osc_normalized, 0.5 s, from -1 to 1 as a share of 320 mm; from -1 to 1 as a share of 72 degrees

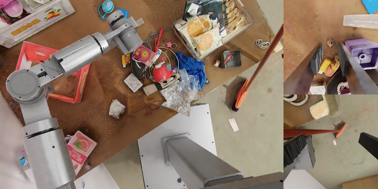R 412 -525 82, -3 0 -100, 2 -100 -1, 96. L 582 287 45, 0 0 -100, 43 -90 0, 26. Camera 342 293 960, 0 -8 -100, -16 -98 8

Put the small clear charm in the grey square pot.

[0.000, 0.000, 0.000, 0.000, 0.000, 0.000, -1.00, 0.006, 0.005, -0.076, 0.000, 0.000, 0.000, 0.47]
